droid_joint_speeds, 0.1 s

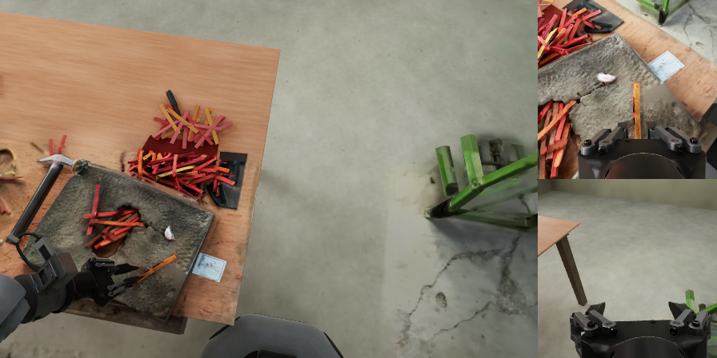R joints -132 51 108 122 51 -34 -54, 294 -448 247, 75 30 -59, 37 -93 0, 90. L joints 149 -38 -88 -130 -31 26 39, 215 336 58, 33 -38 -87, -72 -70 3, 22. Camera 161 41 876, 36 6 -93, 16 -99 0

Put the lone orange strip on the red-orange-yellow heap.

[0.00, 0.00, 0.00, 0.00, 0.00, 0.00, 0.00, 0.00, -0.10, 0.15, 0.25, 0.05, -0.02, 0.00, -0.22, 0.74]
